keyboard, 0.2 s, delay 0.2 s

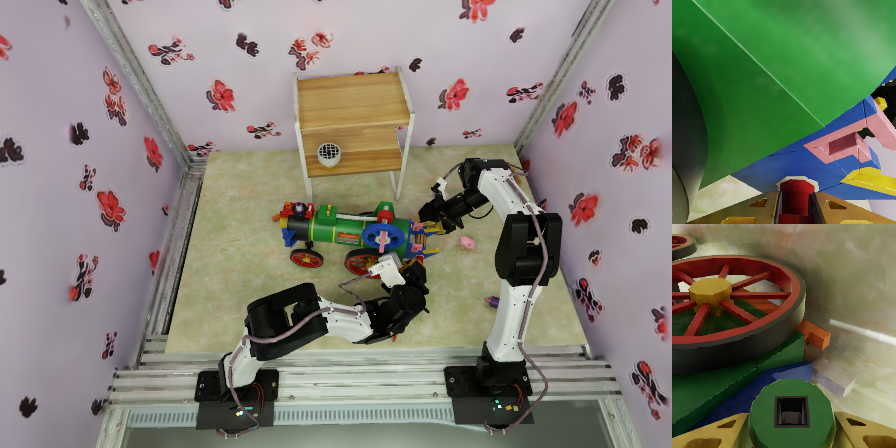R 221 844 509, -71 69 -13, 70 70 -8, 32. L 179 839 397, 37 20 91, 65 -76 -10, 14. Camera 961, -2 85 53, 100 2 0

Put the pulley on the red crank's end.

R> r1 x3 L> a1 w2 x2
